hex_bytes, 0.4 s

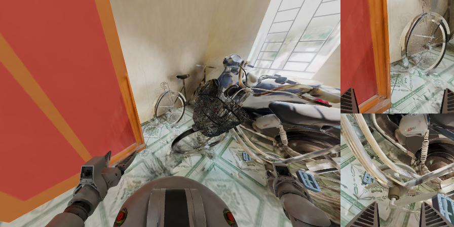R 554 522 245, 64 50 58, 76 -52 -39, 58. L -241 432 301, -1 35 94, 100 0 1, 119. Base. Camera 978, 0 54 84, 100 0 0

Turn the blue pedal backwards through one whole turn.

80080080080080080083C80080080080080080001F7FB7017C5
